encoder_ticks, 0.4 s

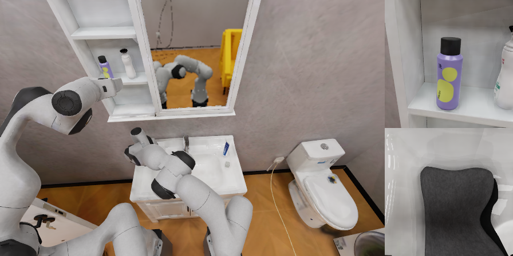R joints 56 56 -21 -78 19 134 72, 569 265 65, 9 0 -100, 9 -100 1, 78. L joints -63 -58 41 -119 77 128 2, 497 311 722, 92 12 -38, 14 -99 0, 63. Camera -122 -40 1116, 65 -4 -76, -7 -100 0
2687,2685,1815,1163,2262,3575,2867,78,1331,1391,2511,693,2922,3508,2071,63

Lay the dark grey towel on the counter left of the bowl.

2687,2682,1815,1162,2264,3575,2865,78,1331,1391,2511,693,2922,3508,2071,63
